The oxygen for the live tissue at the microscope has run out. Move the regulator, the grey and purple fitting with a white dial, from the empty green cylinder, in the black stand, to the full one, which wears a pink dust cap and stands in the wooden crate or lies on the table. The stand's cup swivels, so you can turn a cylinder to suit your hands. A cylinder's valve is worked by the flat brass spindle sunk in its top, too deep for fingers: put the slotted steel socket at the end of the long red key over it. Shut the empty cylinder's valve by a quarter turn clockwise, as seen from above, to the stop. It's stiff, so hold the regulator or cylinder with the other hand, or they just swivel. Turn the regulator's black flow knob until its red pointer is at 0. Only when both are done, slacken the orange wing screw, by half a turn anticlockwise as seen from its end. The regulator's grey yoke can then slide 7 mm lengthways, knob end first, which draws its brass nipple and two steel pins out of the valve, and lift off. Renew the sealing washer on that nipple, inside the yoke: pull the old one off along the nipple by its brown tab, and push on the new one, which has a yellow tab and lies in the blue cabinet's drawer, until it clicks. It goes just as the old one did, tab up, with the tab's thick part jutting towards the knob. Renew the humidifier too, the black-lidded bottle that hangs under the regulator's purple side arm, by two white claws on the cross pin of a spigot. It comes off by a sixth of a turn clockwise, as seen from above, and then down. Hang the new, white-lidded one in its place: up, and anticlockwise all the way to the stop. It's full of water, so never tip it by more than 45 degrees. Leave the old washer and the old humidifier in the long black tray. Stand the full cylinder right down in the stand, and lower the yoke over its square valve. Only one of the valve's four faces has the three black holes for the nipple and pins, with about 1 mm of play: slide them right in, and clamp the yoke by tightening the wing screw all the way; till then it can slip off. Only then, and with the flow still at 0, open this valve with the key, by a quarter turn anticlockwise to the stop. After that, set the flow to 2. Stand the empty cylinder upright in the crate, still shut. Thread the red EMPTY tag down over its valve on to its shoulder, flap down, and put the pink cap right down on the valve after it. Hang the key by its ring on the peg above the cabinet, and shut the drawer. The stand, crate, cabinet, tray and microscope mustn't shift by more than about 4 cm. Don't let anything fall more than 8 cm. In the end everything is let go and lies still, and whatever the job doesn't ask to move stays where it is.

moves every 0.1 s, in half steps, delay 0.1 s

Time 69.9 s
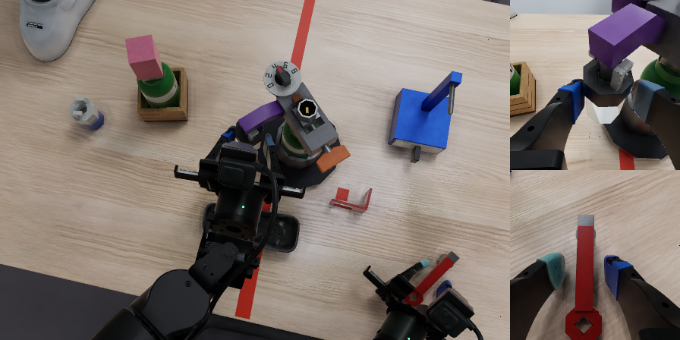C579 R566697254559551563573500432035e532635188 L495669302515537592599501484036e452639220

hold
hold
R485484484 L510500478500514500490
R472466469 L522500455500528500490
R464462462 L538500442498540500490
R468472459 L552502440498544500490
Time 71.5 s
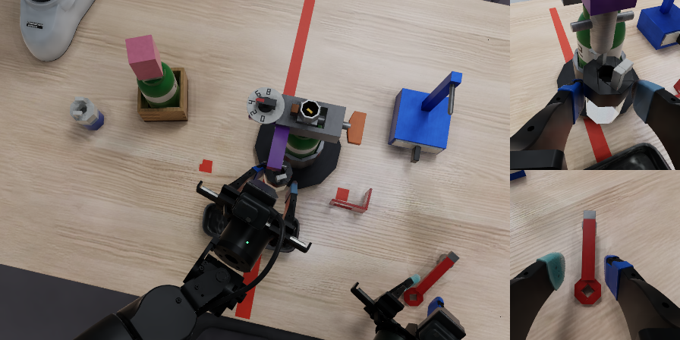C579 R560690249559551563573500432035e531629180 L506677289544539580587501451036e445638221

L502494502
L502494502
L502494502
L502496500
hold
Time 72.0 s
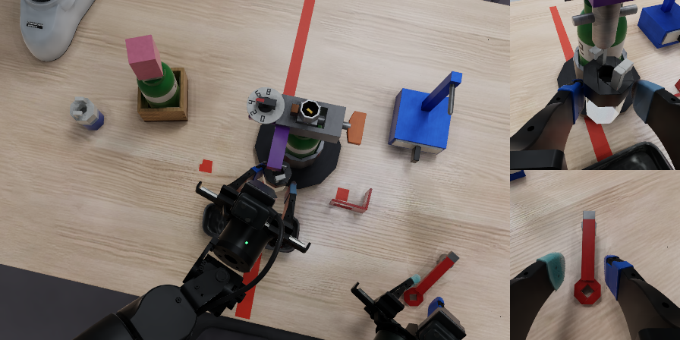C579 R560690249559551563573500432035e531629180 L506677289545539581587501451036e445638220

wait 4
L488500480
L474502460
L440512442500494500490
L415518436500486498490
L415528447498488500490
L427534457496492503490
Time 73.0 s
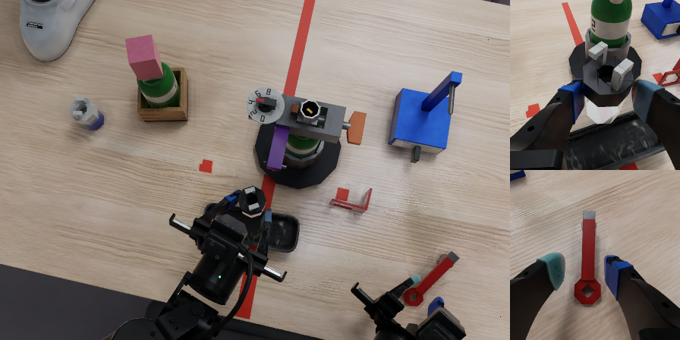C579 R560690249559551563573500432035e531629180 L495678278542536584590499456036e439634213

L455544478
L479554488
L491550498
L496536503
L496522503498500500523
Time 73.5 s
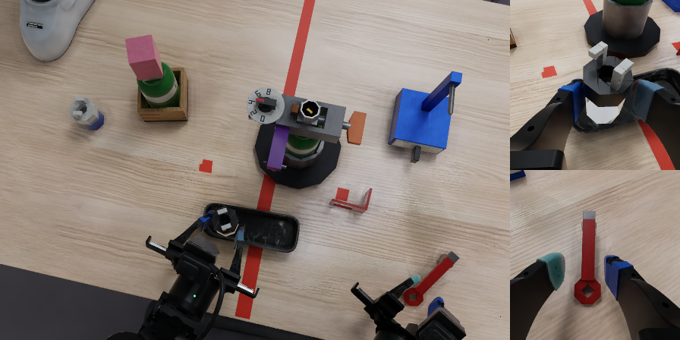C579 R560690249559551563573500432035e531629180 L488688274539537584591500458036e438633211

L498510500498500500523
L498506498498498500520
L498506498
L496506499
L496506499
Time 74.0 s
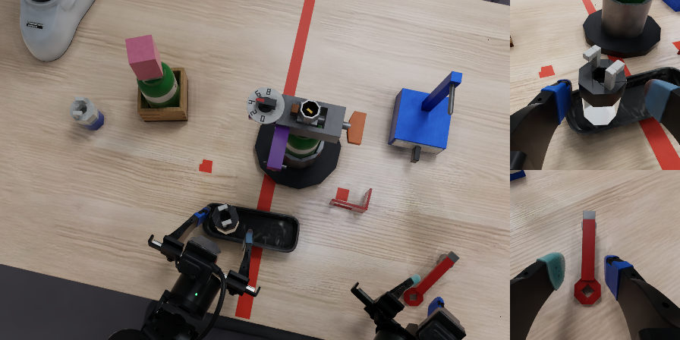C579 R560690249559551563573500432035e531629180 L488688274540536585591500458058e440634212

L496506499
L498504498
hold
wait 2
R496480511500486500500 L490488479
R493460526500474500500 L480474457
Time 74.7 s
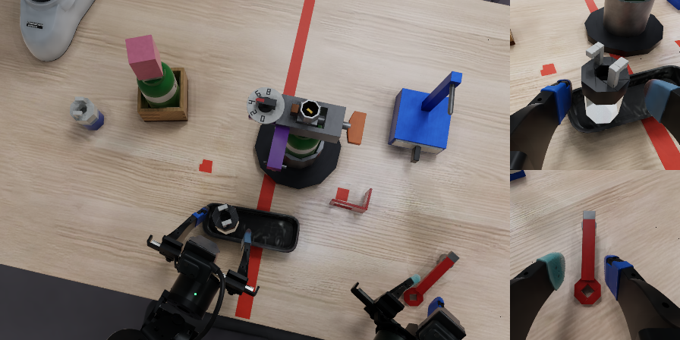C579 R560689249558551563574500433035e533629179 L487689274539536585591500458058e438633211

R488432543502458500500 L478454459496512509466
R481416552502446500500 L485438476491524516466
R482406556504438497500 L506426521488536523479
R482406556503438495500 L524428551483544530500
R484406558503440493500 L531424570485548529500
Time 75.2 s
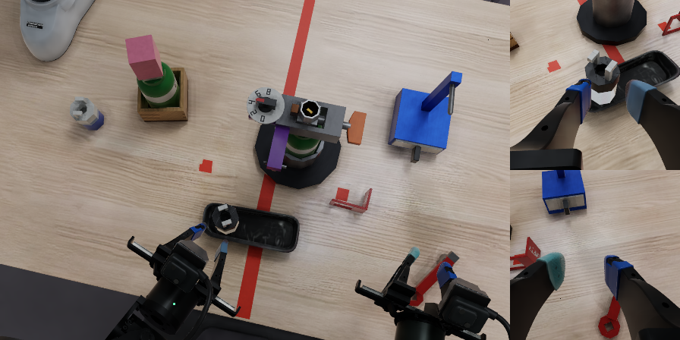C579 R555672261528550582594503466035e548621175 L484679270545553572582507443025e425626212

R484406558503440495500 L531424570487548529500
R487420549503448495500 L529428568485548531500
R490432543503456493500 L526426573486546533500
R491452530501468496500 L524426575488546533500
R496464523503478495500 L524426577487546531500
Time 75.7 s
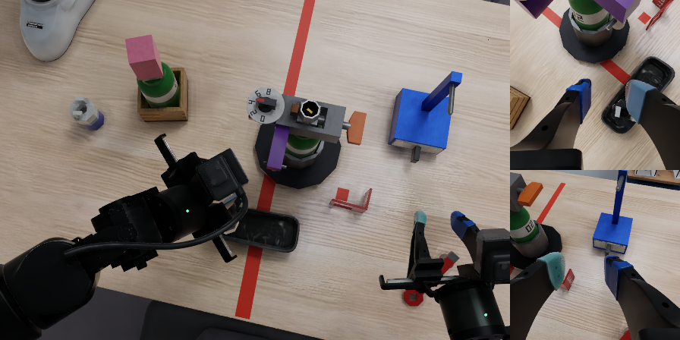C579 R552653272492548588600502508035e566611180 L491663285550579537548511413025e422625236

R498482513502488498500 L524432577485546531500
R501492506 L520434578488544533500
R501496504 L517446568487538531500
R501498504 L515454558489532527500
R501498504 L510470541491522520500e533436567
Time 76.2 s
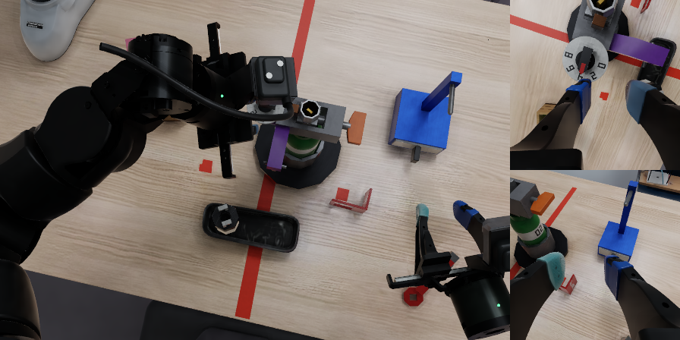C579 R551650274486547587599501515035e570609182 L496649300537593509511505401025e434620264

R503498504 L506478531496514513500e517440548
R502498502 L497492517498506509500
L496498509
hold
hold
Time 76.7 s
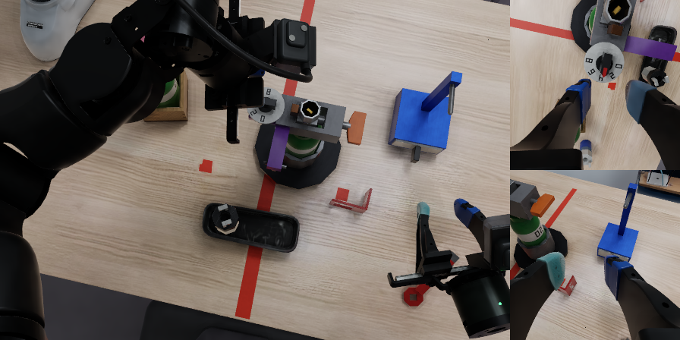C579 R551649274486547587599501515035e570609182 L498644306528596500500500400025e439610274

hold
hold
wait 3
L509522496500504500500
L521546492500506502500
L522552488
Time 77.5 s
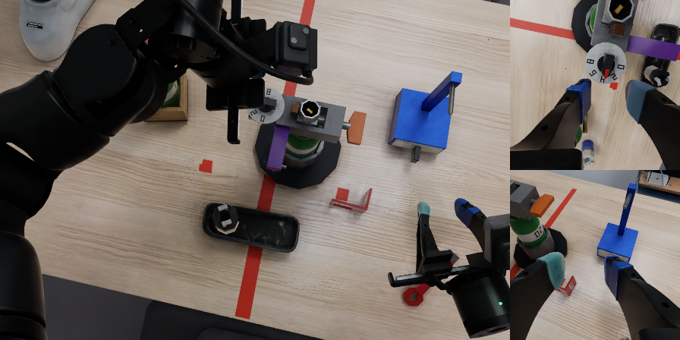C579 R551649274486547587599501515035e570609182 L499646306527596501498501400025e440610274

L517546491e505498503
L508524499500500498476e495488507
L496508503500500502476
L493500505500496500489
L495500505500496500492
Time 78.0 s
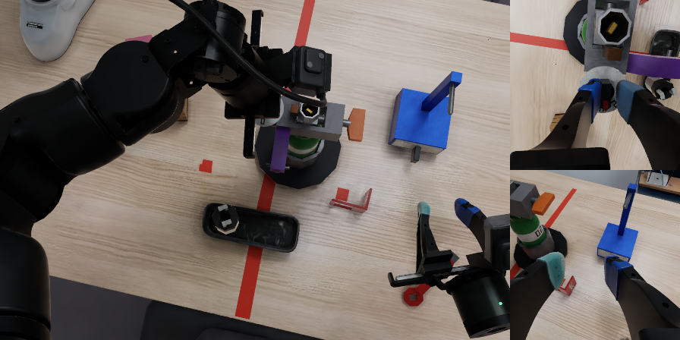C579 R551649274486547587599501515035e570609182 L503654304527596499495500400009e442611274

L495500505500498500492
L495500505500498500492
L494500503
L496500503
hold
hold
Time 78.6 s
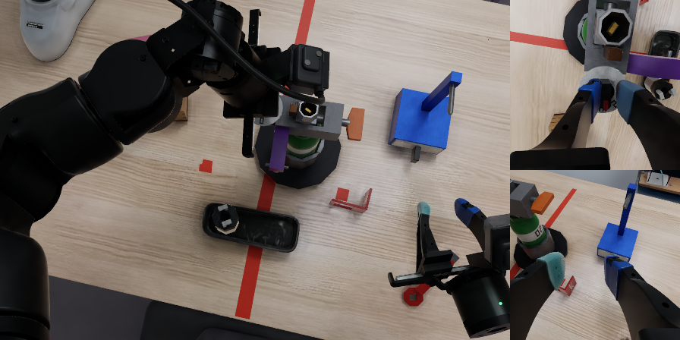C579 R551649274486547587599501515035e570609182 L503654305528596498496499400009e442611274

hold
L503500514502488502492
L507500525502476502492
L519500539500460502492
L531500545500450500492e538486517
L535502536500456502492e537484515
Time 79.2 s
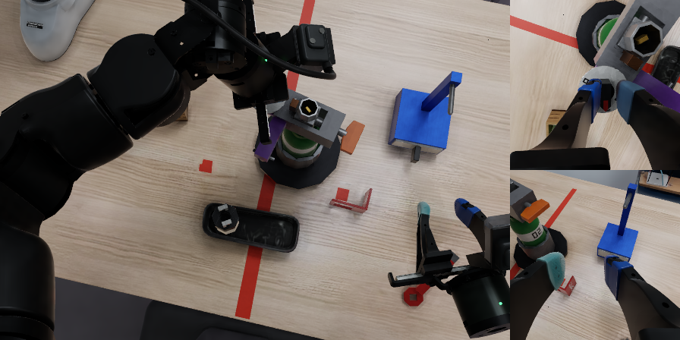C579 R551649274486547587599501515035e570609182 L504654310527596504517500402009e445611275

L535502526502464502492
L531502513502476500492
L523502506500484500492
L516502501500492498516
L512500498500498498516
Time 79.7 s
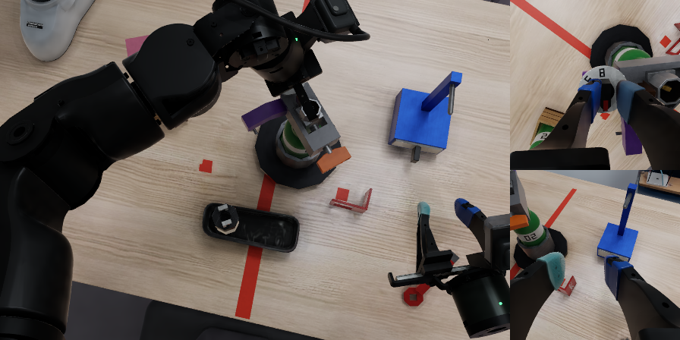C579 R551649274486547587599501515035e570609182 L510653316523596512542501409010e452609277

L508500497500500498512
L509500494
L509500494
L509500496
L508502497
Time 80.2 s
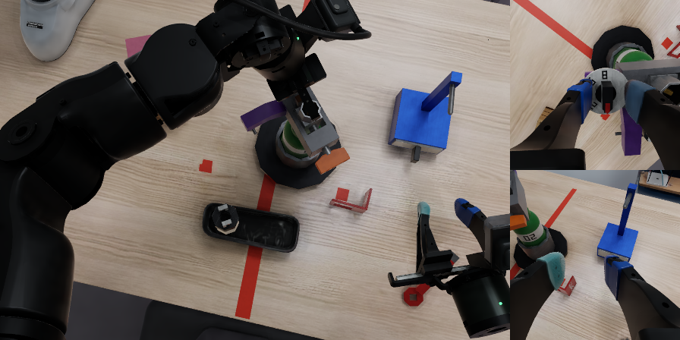C579 R551649274486547587599501515035e570609182 L510653316523597512543501410024e452609277

L508500497
L502502498
hold
hold
hold
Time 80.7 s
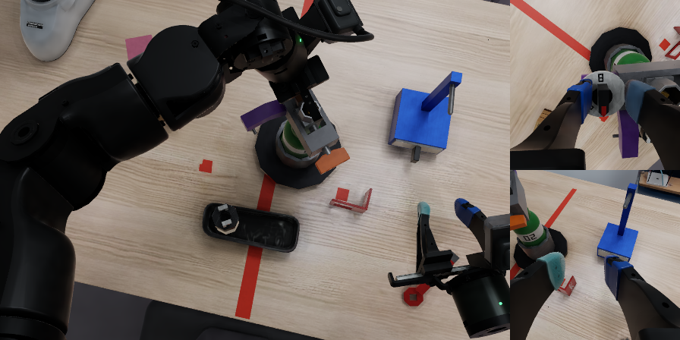C579 R551649274486547587599501515035e570609182 L511654316524596512542501409024e453609277

hold
L498482498
L496464499
L496458499
L491462504
L492480503
L495490505e495486505
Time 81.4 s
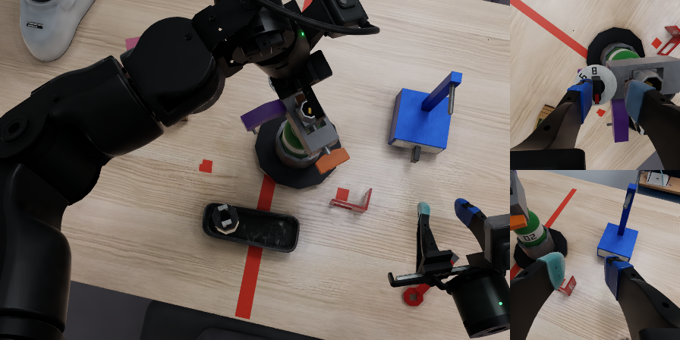C579 R551649274486547587599501515035e570609182 L511647315524596512542500409024e452608278

L494498503e495488505
L493498505
L494498503
L495498505
L496498503
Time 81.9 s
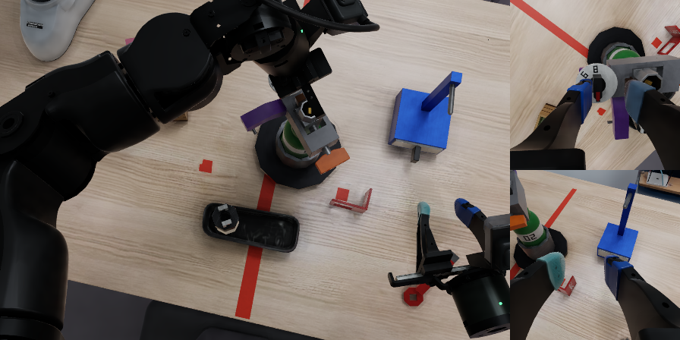C579 R551649274486547587599501515035e570609182 L510647315524596512542500409024e451606278

hold
hold
hold
hold
L496516499
L490532500
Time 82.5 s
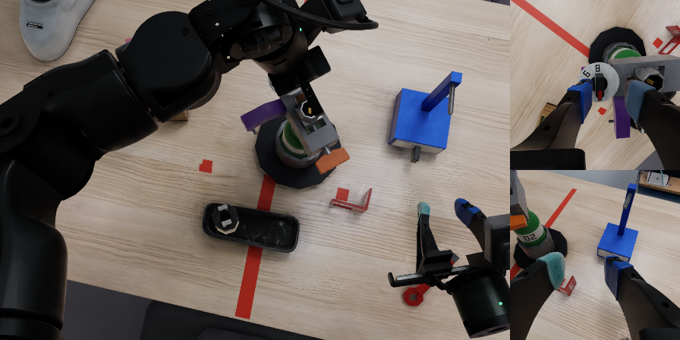C579 R551649274486547587599501515035e570609182 L510647315524596512542501409024e451606278

L487540498
L489538498
L494522499498500498477
L496510499498500500477
L498504500500500500490
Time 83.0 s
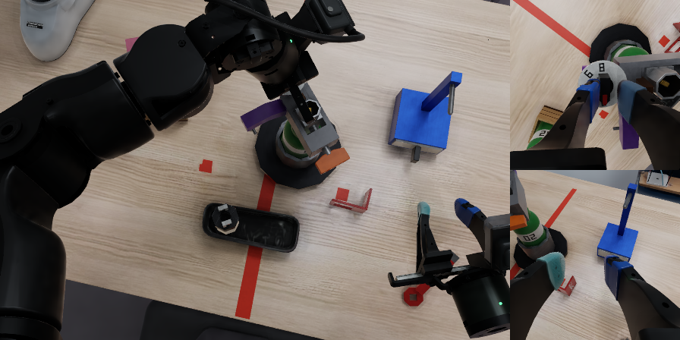C579 R551649274486547587599501515035e570609182 L508653315525596512542500409010e450608277

L500504498500500500492
L500504498498500500492
L500504498498500500492
L500504498500486500492
L500502498500474500492
L500502498500474500492
L502504498500478500492
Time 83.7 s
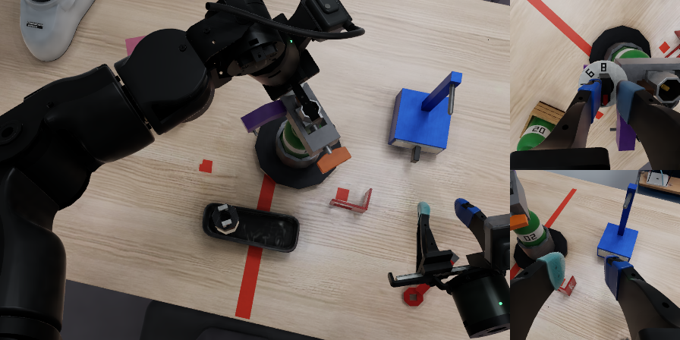C579 R551649274486547587599501515035e570609182 L508653315523596514552500415009e449609277

L504502499500488500516
L502502502500496500516
L504502499500500498512
L506500499
L506498499
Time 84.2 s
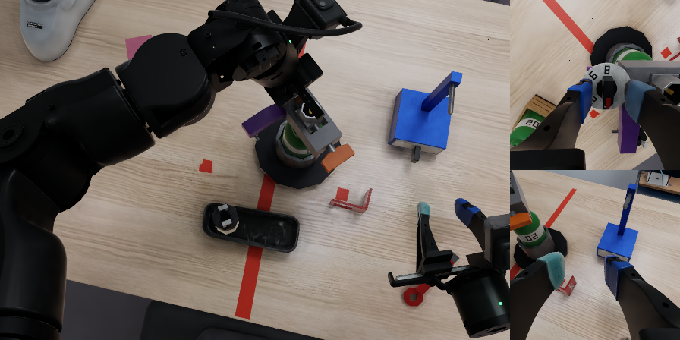C579 R551649274486547587599501515035e570609182 L507653315522596516559500419024e449610276

L504498499
L504498499
L502480498
L499462496
L498458498
L492464501
L492480501e489480508
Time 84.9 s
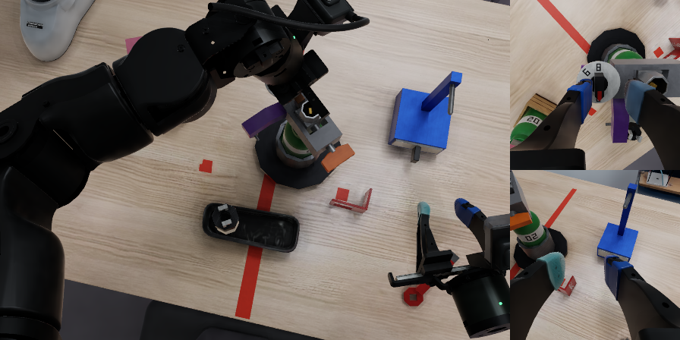C579 R551649274486547587599501515035e570609182 L508648314523596516558500419024e449608277

L494490503e493484505
L493500505
L494500503
L494500503
L496500503
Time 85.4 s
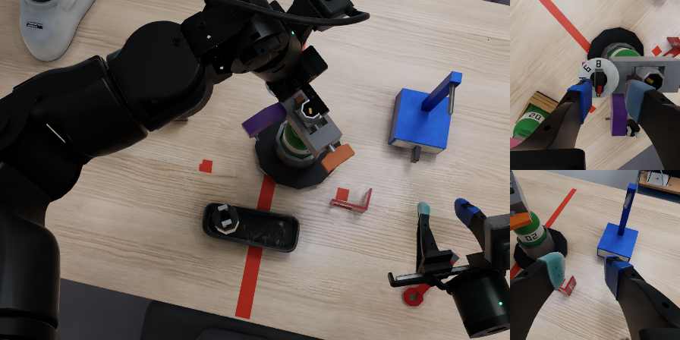C579 R551649274486547587599501515035e570609182 L508646314523596515558499419024e448606278

hold
hold
hold
R500500500 L490504492508500490521
R500502500 L485506483515500481521
R500502498 L471516467521500470511
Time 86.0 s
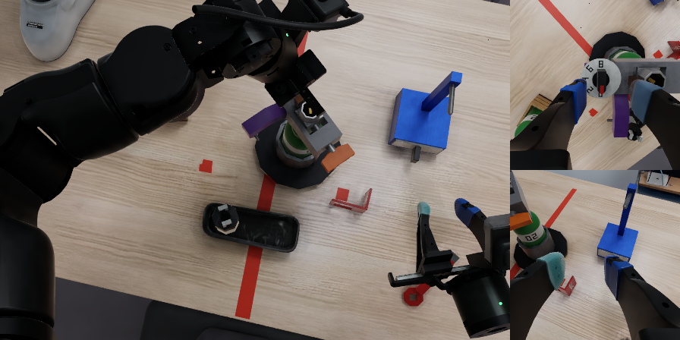C579 R551649274486547587599501515035e570609182 L506646314527594520559500419038e444607276

L470514459529502458500
L463518452530502456500
L464516450529504456500
L464516450529502456500
L463518452529502458500
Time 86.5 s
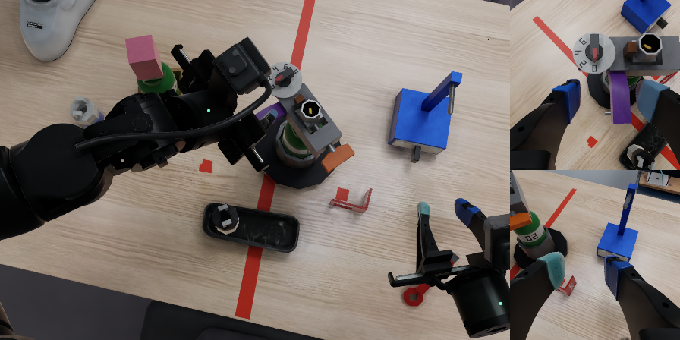C579 R551649274486547587599501515035e570609182 L498649306558569543559501419044e422613260

L470518457522502465500
L471518463517502472500
L481512473512502479500
L482516481506500489500
L492508491503500495500
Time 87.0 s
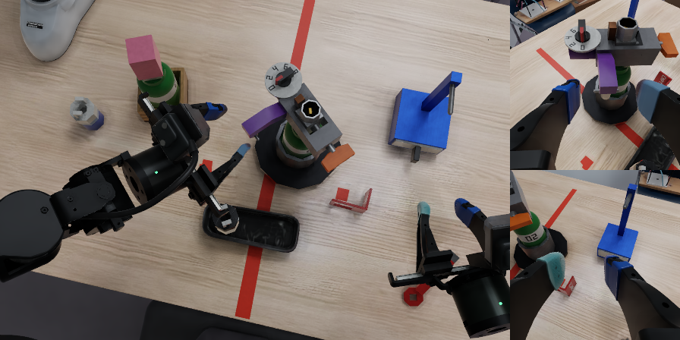C579 R551649274486547587599501515035e570609182 L492650298575540553557501418044e413612247

L495508495
L500504498
L500504498
L500504498
L500504498
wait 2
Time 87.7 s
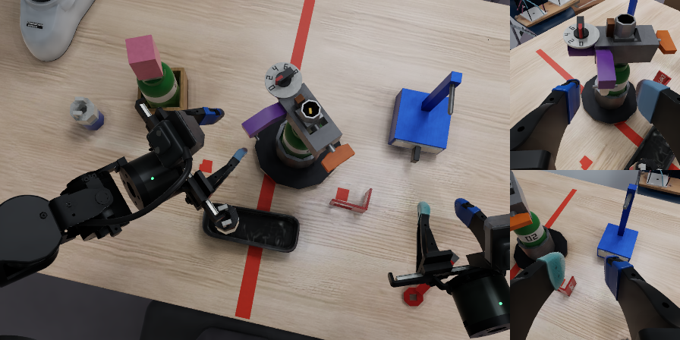C579 R551649274486547587599501515035e570609182 L492651297575539553557501418044e413613247

hold
L518510507
L535518516
L549520523499500496500
L546518530
L535516526
